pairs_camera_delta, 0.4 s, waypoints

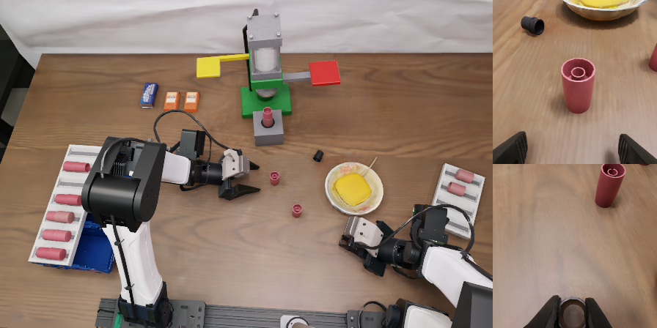R 228 178 805, -65 -2 76, 38 -87 31, 19. L 21 37 902, 94 11 32, 3 91 -42, 58. Camera 856, -8 -42 -90

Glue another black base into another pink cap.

R: position x=+0 y=-25 z=-29 rotation rx=+5.0 ry=+1.2 rz=-0.9 grip=-7 | L: grip=-1
